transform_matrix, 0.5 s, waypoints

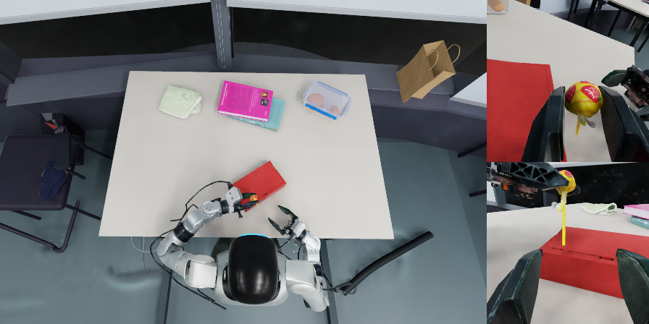R 197 -98 98, 60 79 14, 80 -60 -1, 54. L 245 -18 143, 32 -93 -19, -90 -36 23, 23. Camera 57 32 1079, 33 -1 -94, 2 -100 1
right matrix: -0.075 0.797 0.599 0.197 -0.113 -0.603 0.789 -0.098 0.991 -0.008 0.136 0.098; gripper: 0.054
left matrix: 0.282 -0.904 0.321 0.245 -0.095 -0.359 -0.928 -0.018 0.955 0.231 -0.187 0.143; gripper: 0.023

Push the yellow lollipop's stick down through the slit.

right matrix: 0.051 0.817 0.574 0.192 0.059 -0.576 0.815 -0.169 0.997 -0.008 -0.078 0.114
left matrix: 0.251 -0.827 0.503 0.261 -0.157 -0.547 -0.822 -0.040 0.955 0.128 -0.267 0.144; gripper: 0.012
